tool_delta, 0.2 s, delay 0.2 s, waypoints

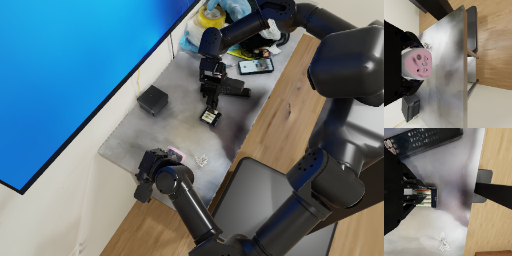R 90 1018 678, 5 96 -28, -46 -23 -86, 14. L -75 969 407, 26 86 44, -86 1 50, 77. Camera 1059, 0 87 50, 100 0 0

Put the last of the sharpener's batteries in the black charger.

R498498504500508501507 L500499500500499499486
